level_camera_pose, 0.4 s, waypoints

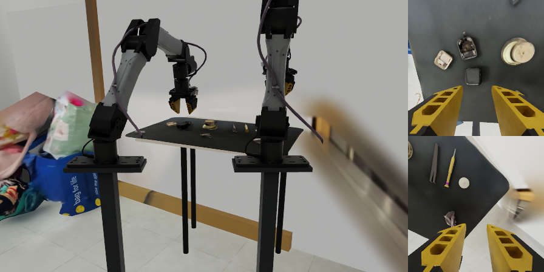R 277 151 1129, 7 97 22, 97 -12 23, 34. L -83 235 1242, 6 99 15, 93 0 -38, 47. Camera 312, 0 27 96, 100 0 0
R569538532507597522597488523034 L479559560506599515593500462047

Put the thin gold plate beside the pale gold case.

R569538532507597523597488523034 L491556543507599512598491516048
